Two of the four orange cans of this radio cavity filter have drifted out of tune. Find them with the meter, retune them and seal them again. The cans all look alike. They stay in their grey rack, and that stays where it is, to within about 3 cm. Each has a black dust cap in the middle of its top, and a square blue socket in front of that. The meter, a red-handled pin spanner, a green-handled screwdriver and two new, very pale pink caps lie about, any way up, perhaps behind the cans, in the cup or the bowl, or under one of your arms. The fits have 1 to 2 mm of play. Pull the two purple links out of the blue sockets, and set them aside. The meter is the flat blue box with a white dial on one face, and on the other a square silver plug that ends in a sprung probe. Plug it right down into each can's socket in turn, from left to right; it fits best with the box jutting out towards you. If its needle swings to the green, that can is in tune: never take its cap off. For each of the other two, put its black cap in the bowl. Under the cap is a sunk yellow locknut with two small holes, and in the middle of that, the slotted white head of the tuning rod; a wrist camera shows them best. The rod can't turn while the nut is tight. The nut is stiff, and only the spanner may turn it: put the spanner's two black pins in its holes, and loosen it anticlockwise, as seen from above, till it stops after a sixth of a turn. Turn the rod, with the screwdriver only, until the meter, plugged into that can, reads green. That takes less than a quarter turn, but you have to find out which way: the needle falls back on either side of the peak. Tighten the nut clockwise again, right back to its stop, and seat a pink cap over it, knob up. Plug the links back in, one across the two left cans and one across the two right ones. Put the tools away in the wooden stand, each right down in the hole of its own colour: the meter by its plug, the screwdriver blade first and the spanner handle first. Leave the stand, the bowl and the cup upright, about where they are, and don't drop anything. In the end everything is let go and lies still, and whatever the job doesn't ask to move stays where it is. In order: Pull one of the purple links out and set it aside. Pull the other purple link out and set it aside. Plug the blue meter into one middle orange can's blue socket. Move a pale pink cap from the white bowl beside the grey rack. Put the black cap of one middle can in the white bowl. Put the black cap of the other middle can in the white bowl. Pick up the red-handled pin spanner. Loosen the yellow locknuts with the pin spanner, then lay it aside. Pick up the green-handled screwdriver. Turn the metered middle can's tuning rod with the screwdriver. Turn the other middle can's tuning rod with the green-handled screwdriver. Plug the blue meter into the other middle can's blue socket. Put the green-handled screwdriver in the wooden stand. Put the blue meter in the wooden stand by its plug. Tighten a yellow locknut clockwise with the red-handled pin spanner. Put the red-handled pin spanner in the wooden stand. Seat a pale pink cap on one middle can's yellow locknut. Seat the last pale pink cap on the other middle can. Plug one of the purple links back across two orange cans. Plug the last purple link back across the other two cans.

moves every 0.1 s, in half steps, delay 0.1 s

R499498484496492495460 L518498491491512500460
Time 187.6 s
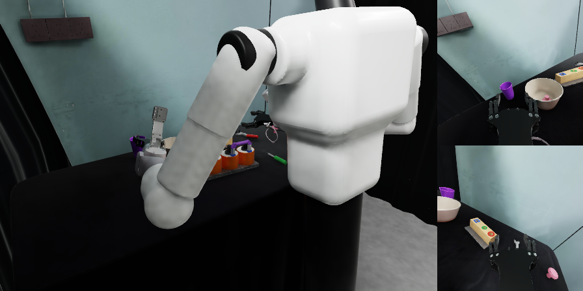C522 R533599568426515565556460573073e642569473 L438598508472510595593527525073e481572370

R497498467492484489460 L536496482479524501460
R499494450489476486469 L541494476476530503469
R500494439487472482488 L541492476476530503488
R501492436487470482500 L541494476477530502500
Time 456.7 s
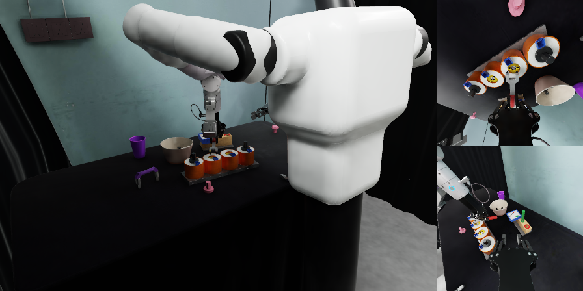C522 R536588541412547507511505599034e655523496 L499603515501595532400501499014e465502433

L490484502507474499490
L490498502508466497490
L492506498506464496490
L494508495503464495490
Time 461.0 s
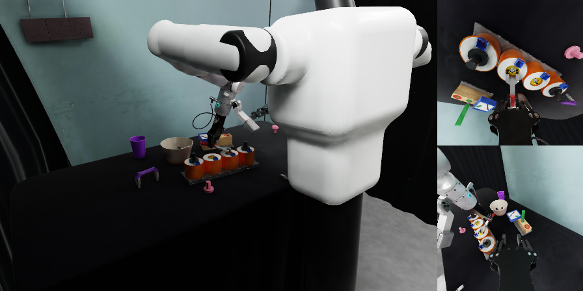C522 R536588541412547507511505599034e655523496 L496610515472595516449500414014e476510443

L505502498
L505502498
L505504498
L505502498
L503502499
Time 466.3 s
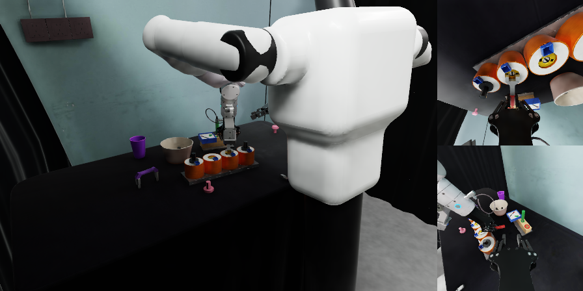C522 R536588541412547507511505599034e655523496 L513610524500592539400500499014e474508442

L512500499498516499490
L507500499498512499490
L509500500500514500490
L507500499500510500490
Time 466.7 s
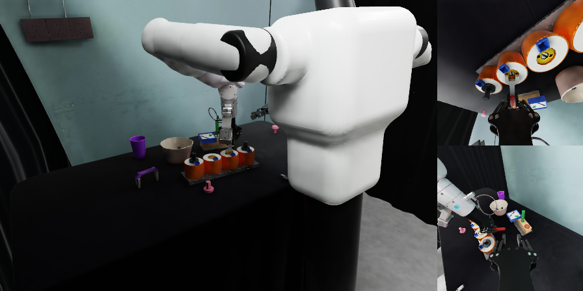C522 R536588541412547507511505599034e655523496 L515611524504592538401500511014e473509441

L505500498e495510497
L505500498e495510497
L507500499
L505500498
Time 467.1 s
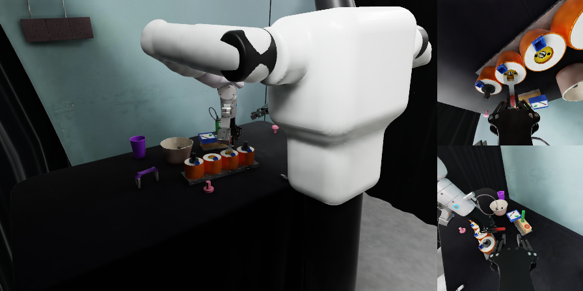C522 R536588541412547507511505599034e655523496 L515610524505592538401499514014e473510441

L505500498
L504500500
L504500500
L504500500
L504500500
L504500500
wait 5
L495500502501486498490
L486500502501472498490
L488500501500482500490
L493500501
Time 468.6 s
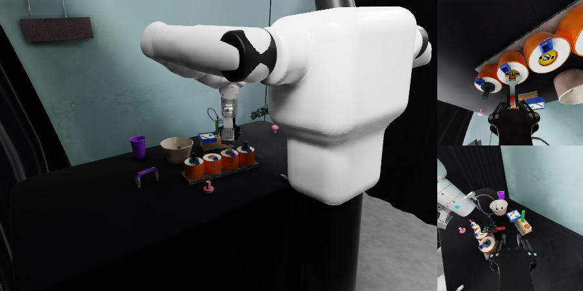C522 R536588541412547507511505599034e655523496 L514611524502592539400501503014e473511441

L494498499
L494494499
L494490499
L494488499e492508494
R493500487512494499489 L494490499e490510493
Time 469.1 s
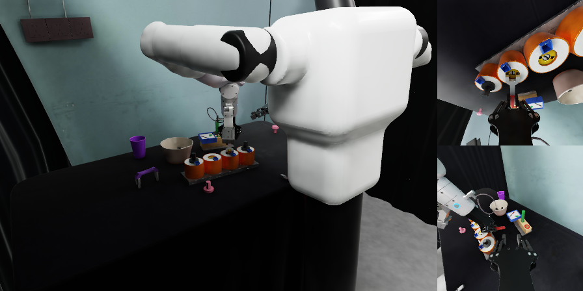C522 R536588541412547507511505599034e655523496 L515609524502592539400501503014e472511440

R484498474524490501489 L492496498
R477496461530488502493 L489482499
R475496456533488501500 L487466498
R477496457531488500500 L470448494498502499490
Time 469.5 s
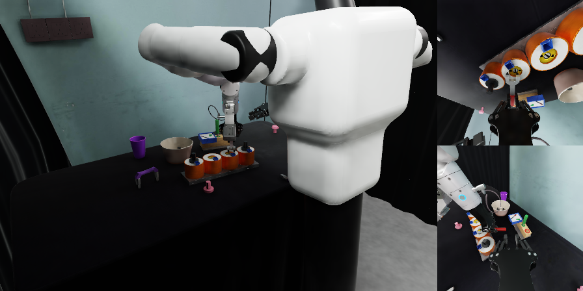C522 R531587535411545511503483598024e656523496 L516605524503592538400502503014e470510438

R478498460529488501500 L455440482496508494490
R484498469521492502500 L454450485498504495490e463480463
R485500472518492500500 L448458483496506491490e461486458
R483500471521492499500 L447458473494512486490
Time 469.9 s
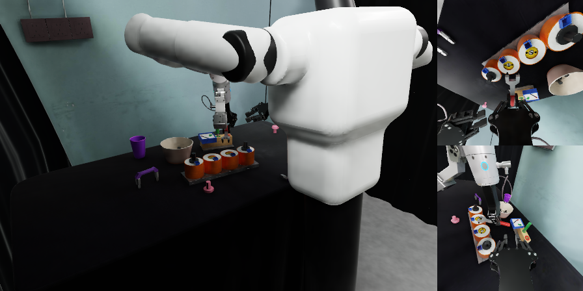C522 R528586530410542513497465594024e656524496 L511596519514593534401511510014e464506432

R481498470522492500500 L431454472494510486490
R488500476513494500500 L448468483497504492490
R483500471518494500500 L456476489498502495490
R476498463532490498500 L460476482495506493490
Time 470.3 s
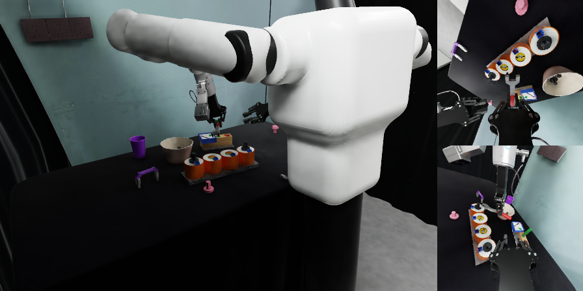C522 R526585526410541515494453588024e655524496 L504589515524592530403520516014e459504426

R472498450535488498500 L461482493
R473496452534488499500 L474492503e502476496
R472496450534488499500 L486500502e506474501
R473498452535490498500 L483502503
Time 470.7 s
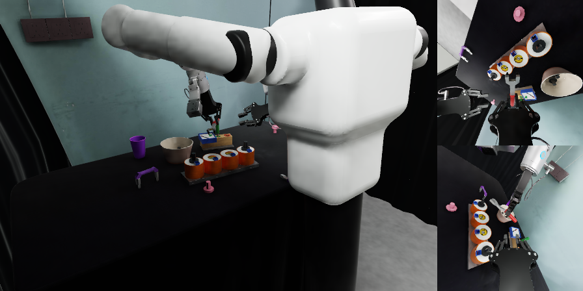C522 R521584518409537519487431571024e653526497 L501586513528592527405524518014e458502424

R472498450535490498500 L487502500
R471496452535490498500 L487500503
R472496450535490498500 L490500502
R473496452535490498500 L493500501e506480501
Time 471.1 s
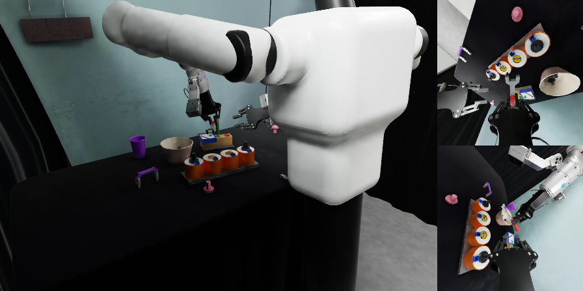C522 R515584510409534523481415549024e649528499 L500586513527592527404523518014e458500424

R471498452535490498500 L496500500e505478503
R472496454533492497500e469526509
R481496468519494498500e482520504
R480500477514496498500
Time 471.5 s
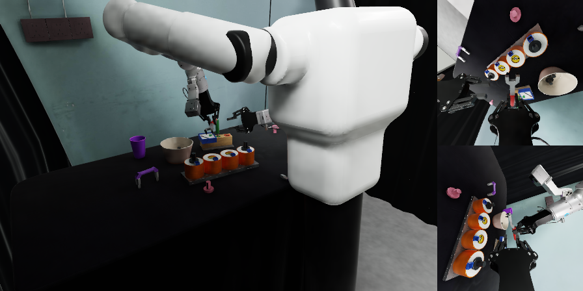C522 R510583502408530526477406525024e643532501 L499586513526592528404522517014e459498424

R478502482518496496500
R475502478515494497500 Le507482504
R482500486512496499500 Le507480504
R485504495
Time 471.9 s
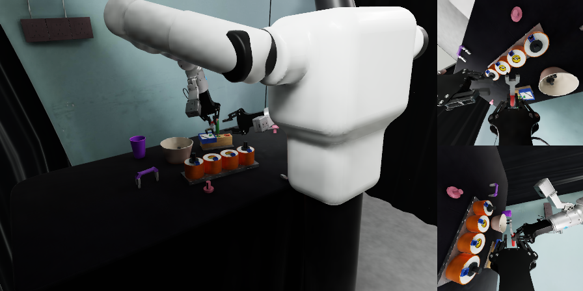C522 R506583498408528527474404514024e639534503 L499586513527592528404522517014e459497425

R487506500
R485504503
R485502503
R483502503
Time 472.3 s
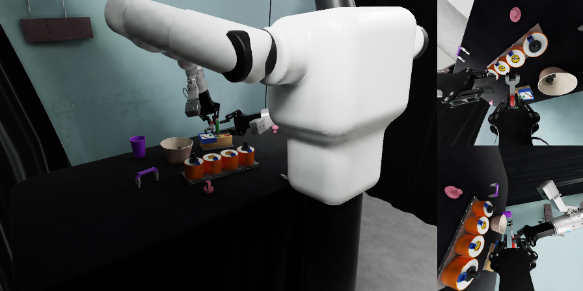C522 R503584498408528527474404512024e636536504 L499586513526592528404522517014e460496425

R487502503
R492500503 Le505486503
Le504488502
hold
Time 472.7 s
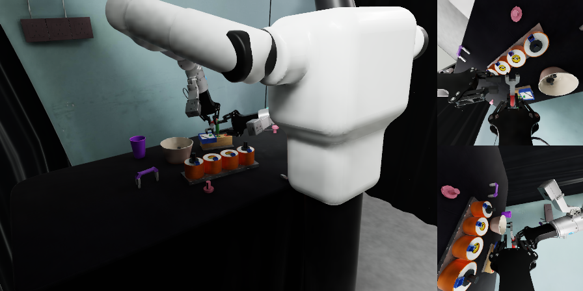C522 R502584499408528527474404512024e634536504 L499586513527592528404523517014e460495425

hold
hold
hold
hold
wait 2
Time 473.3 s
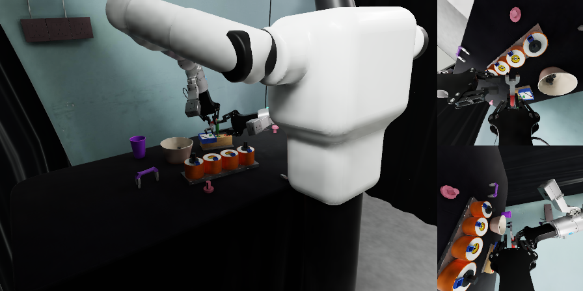C522 R502584499408528527474404512024e634536504 L499586513526592528404522517014e460494425

hold
R487504504504502502500
R473508509504504505500
R479508503
R483508503499502502500
R481506506
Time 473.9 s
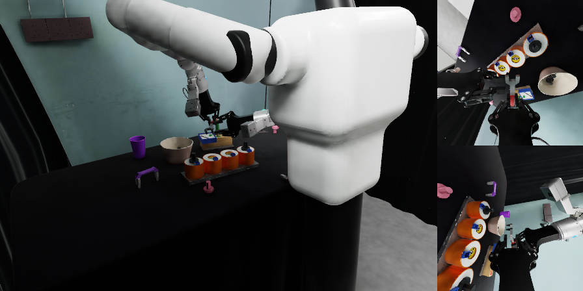C522 R498585500408526529476403511024e630539504 L499586513526592528404522517014e460494425

R481506506501502503500
R485506503
R487506503501502503500
R489504504
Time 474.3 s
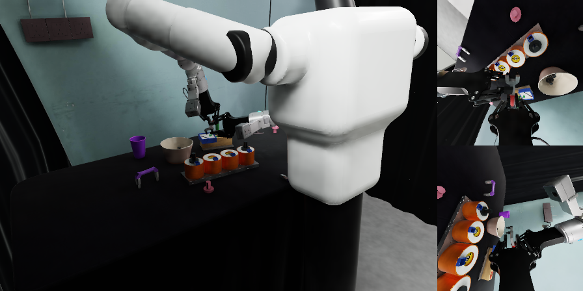C522 R494586501408524530478403511024e627541504 L499586513526592528404522517014e461494425

R490506502
R489504504
R493502501
hold
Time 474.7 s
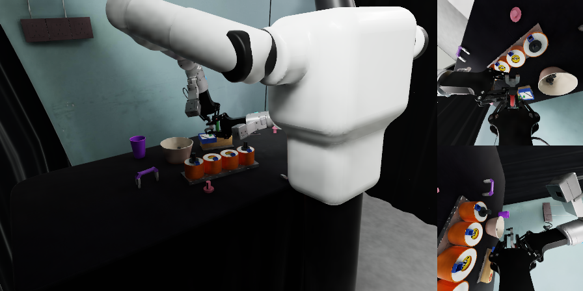C522 R492587502408524531479403510024e625542504 L499586513526592528404522517014e461494425

R500502500500500500475
R500502500500500500475
R500502500500500500487
R501500498500500500494
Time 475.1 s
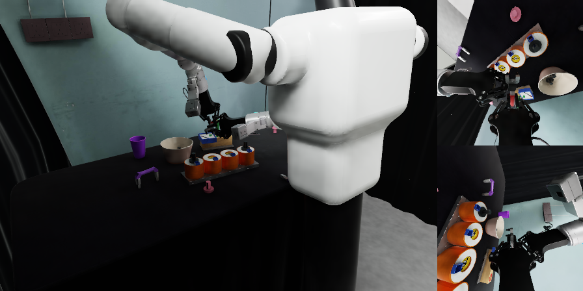C522 R492587502408524531478403510007e624542504 L499586513526592528404522517014e461494425

R501500498500500500494
R500500500500500500494
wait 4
L500500500500500500517
L500500500500500500517
L500500500500500500514
hold
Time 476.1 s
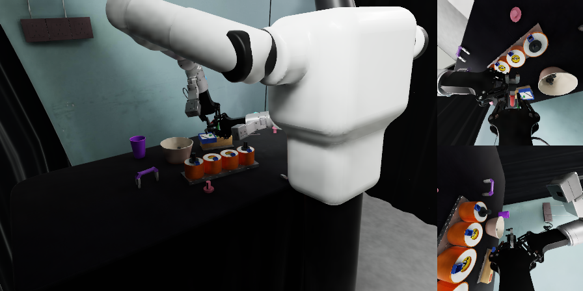C522 R492587502408524531478403510007e624542504 L499586513526592528404522517028e460494425

hold
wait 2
L491474491
L484446483
L465440476
